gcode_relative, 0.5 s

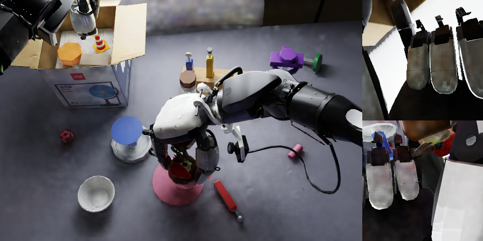R 386 42 49, -75 30 -58, -46 -87 15, 50, tips 39 108 69, 43 33 75, 22 73 5, 37 71 -9, 48 71 -25. L 643 212 167, 1 -53 -85, 100 2 0, 25, tips 45 -96 69, 44 -46 72, 22 -72 11, 34 -72 -3, 47 -70 -18. Camera 136 -7 712, 47 7 -88, 1 -100 -8

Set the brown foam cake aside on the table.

T1 G91 G1 X-15.6 Y-48.0 Z8.3 A0.2 B-12.0 C-14.8 S36.8
T2 G91 G1 X0.0 Y0.0 Z0.0 A0.0 B0.0 C0.0 S30.0
